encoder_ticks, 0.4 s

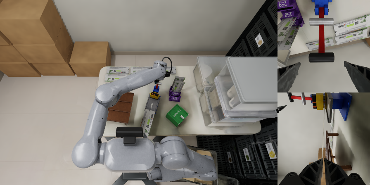R joints -109 -39 7 -113 143 -57 67, 166 -78 108, 97 26 -5, -6 3 -100, 1. L joints -9 -101 -2 -55 33 -37 -67, 551 -193 333, 54 -19 -82, 31 95 -1, 75. Camera -91 -32 1212, 48 -1 -88, -1 -100 1
813,1601,2133,763,3669,1401,2811,1,1948,902,2023,1427,2425,1625,1284,75

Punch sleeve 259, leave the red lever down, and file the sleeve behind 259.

812,1600,2135,765,3669,1402,2809,0,1965,873,2040,1486,2458,1610,1329,75
